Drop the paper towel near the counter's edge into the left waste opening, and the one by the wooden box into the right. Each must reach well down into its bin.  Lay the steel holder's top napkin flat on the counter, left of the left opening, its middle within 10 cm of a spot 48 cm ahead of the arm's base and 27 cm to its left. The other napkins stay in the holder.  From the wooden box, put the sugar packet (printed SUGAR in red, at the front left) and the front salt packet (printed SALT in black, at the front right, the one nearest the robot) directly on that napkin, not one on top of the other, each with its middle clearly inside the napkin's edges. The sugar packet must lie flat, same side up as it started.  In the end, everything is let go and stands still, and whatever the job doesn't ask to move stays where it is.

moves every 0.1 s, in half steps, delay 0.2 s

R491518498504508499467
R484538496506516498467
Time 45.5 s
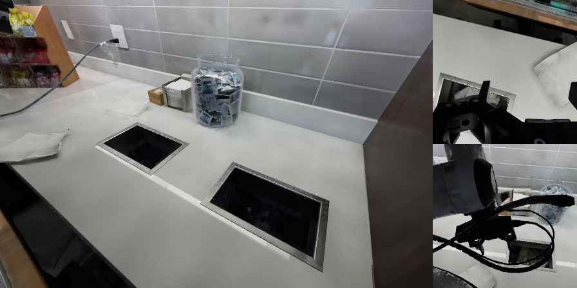C537 R376514365505594465405516528088e338445276

R471568493512530497469
R460592490517540493480
R453604486520546491490
R451608480522550490500
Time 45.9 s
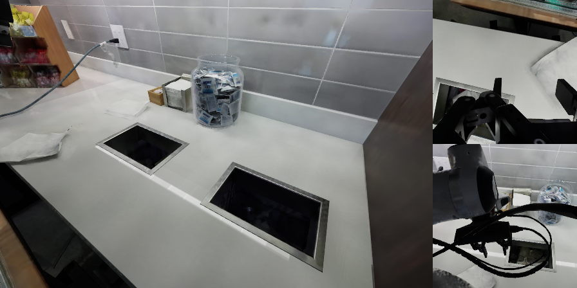C537 R374522366502594467409515538055e337446275

R450610476522552490500
R454608475524552490500
R456608474524552488500
R458608476524554488500
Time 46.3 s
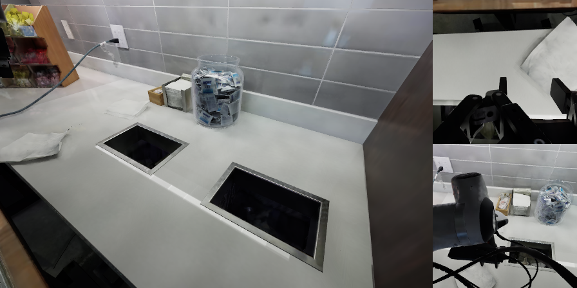C537 R366538365497597474421514560054e333447270

R459608478524554488500
R461608477524554488500
R463608479524554488500
R463606479524554488500
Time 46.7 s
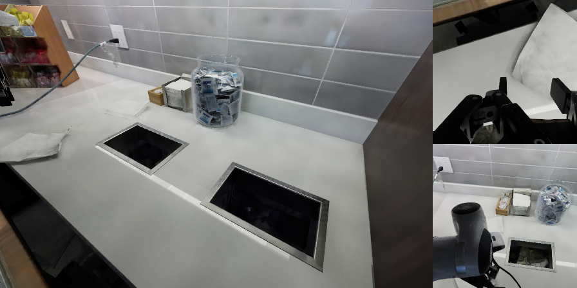C537 R358555362496599484439510578054e329450264

R466606480524554488500
R468604481524552488500
R478614485518540489500
R484622488514528492500
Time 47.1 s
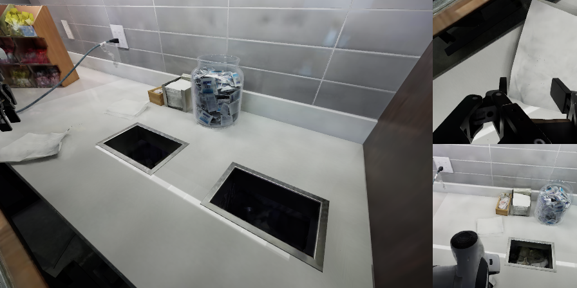C537 R352572360497600494461504592054e325451262

R492614494507518496500
R495606497502512499500
R495582503501508502500
R493564506499506504500
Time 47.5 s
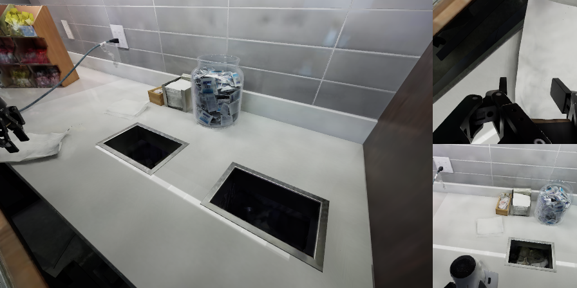C537 R351588358502600500470500596054e327450267

R496542507499506502500
R498524507e504494547
R499510511
R499502513
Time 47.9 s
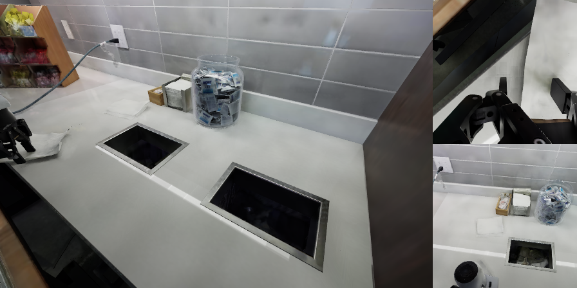C537 R350596357500600499471501596054e331446278

R502498514
R502498514
R503498512
R500500508
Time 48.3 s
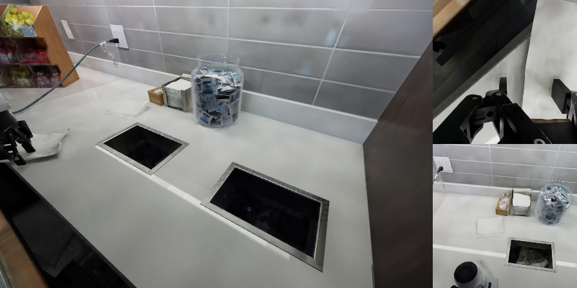C537 R350596358501600499473501596054e331446280

hold
hold
hold
hold
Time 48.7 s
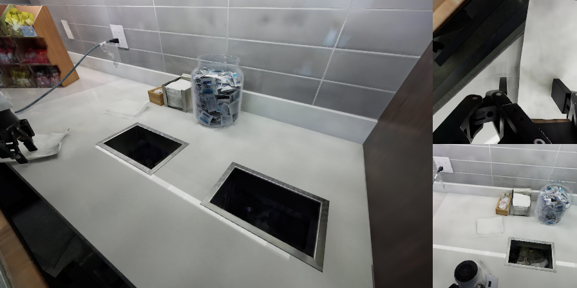C537 R350596359500600500473500596054e330446281

hold
R501498498502498499460
R501498498502498499460
R501498498500498500460
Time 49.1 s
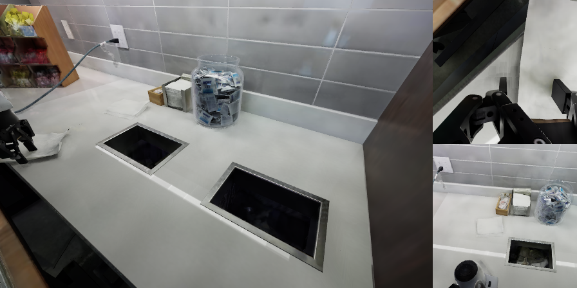C537 R350596359500600500474500596052e331446281

R501500498500498500460
R501500498500498500469
R501500498500498500479
R501500498500498500489
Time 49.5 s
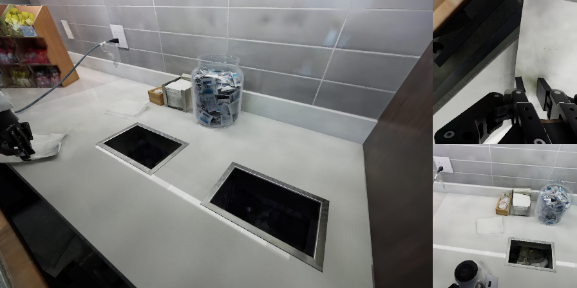C537 R350596359500600500474500596011e331446281

R501500498500498500491
R501500498500500500491
R501500498500500500491
hold
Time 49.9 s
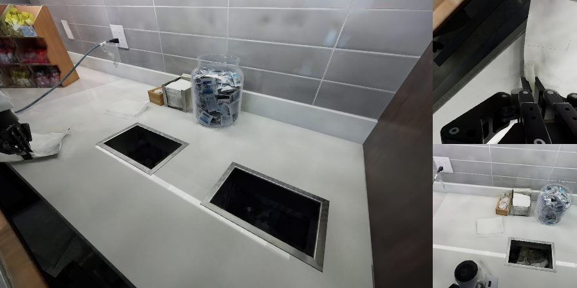C537 R350596359500600500473500596009e331446281

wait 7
R509474502500506500491
R518448504500510500491
R533404508500520500491
R543366514500526500491
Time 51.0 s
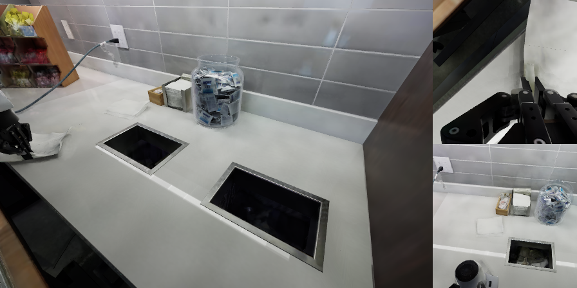C537 R351595359500600500474500597009e329447278

R555334519501532498491
R567318518500536494491
R585322517498542492491
R598332518496544493491
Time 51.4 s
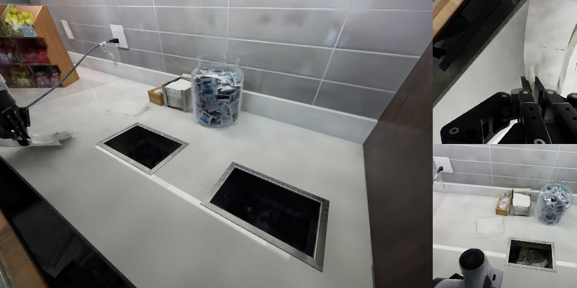C537 R356576362497600501486498599009e322452266

R624362523495546495491
R642388529493548498491e490476589
R661428536492548500491e528454623
R670458542490546503491
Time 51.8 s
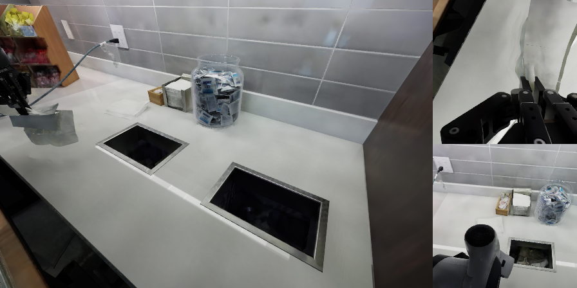C537 R371554366501600505505495600009e315455263

R674480549489544505491
R676492557489542507491
R683496566491542506491
R686500569493542506491
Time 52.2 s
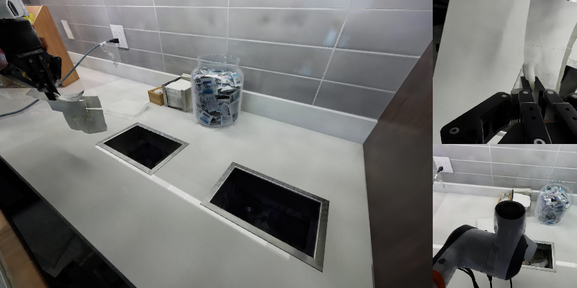C537 R395548370502600504525496597009e321450277

R686510569495542503491
R684522570495544503491
R641574558495532503491
R601620546497522503491
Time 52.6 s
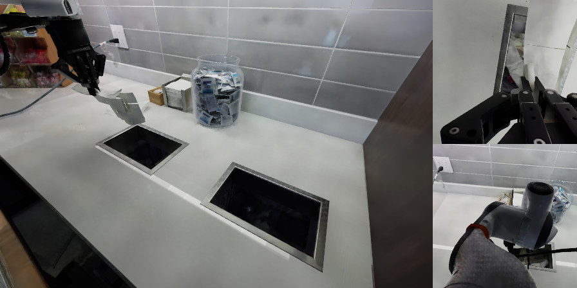C537 R420548376502600502543498590009e339445292

R556660533497512503491
R531676523497508503491
R517664516498506501491
R511648510498506501491
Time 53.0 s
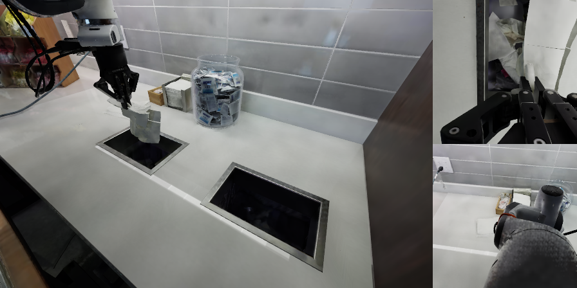C537 R431567381500600501549499587009e358446301

R508610508499506498491
R508578508499506498491
R510542508499506498540
R512518505499506498540
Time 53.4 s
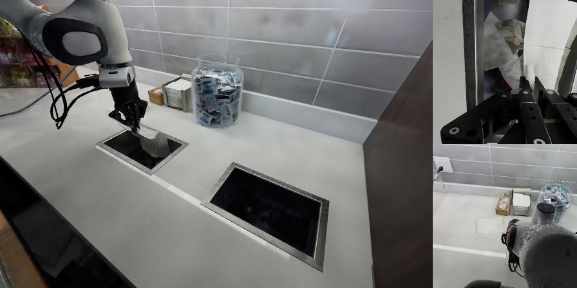C537 R431586382499600500549500587009e370450307

R513506503499506496540
R513500503499506496535
R513500503499506496525
R513502503499504496516
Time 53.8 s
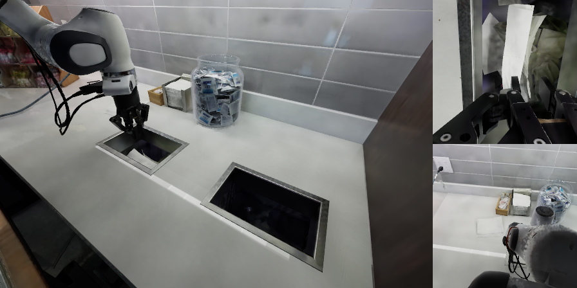C537 R431589382499600500549500587039e373451308

R511502503499504498506
R509502504
R507502504
R503502505
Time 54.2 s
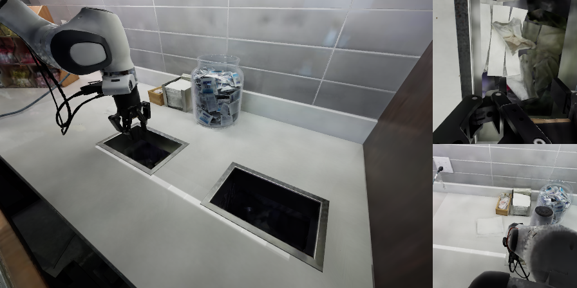C537 R432588382501600500551500586055e373451308

R501502504
R497502503
hold
hold
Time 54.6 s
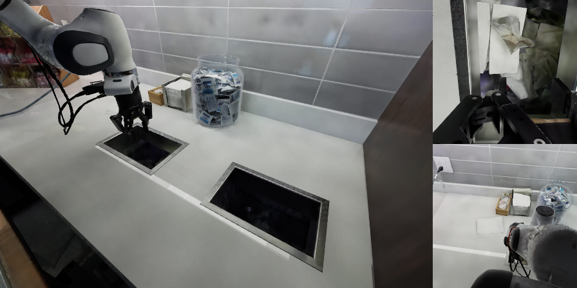C537 R433589382500600500552500586055e374451308

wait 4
R498470501
R497442505500496500500
R477424545500492500500
R453414583498490501500
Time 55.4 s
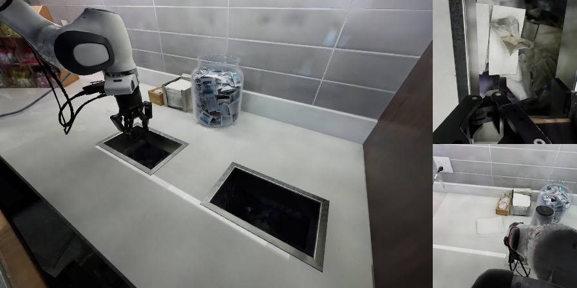C537 R433588383501600500551499586055e373451308

R429432622499486502500
R414456647499488502500
R412482660499490504500
R417502665497490505500
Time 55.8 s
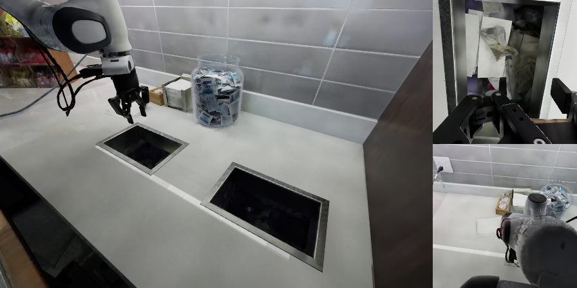C537 R426576398502600501546498589055e372451311

R426514666495490505500
R431520669495490505500
R432520673495490505500
R430518676495490505500
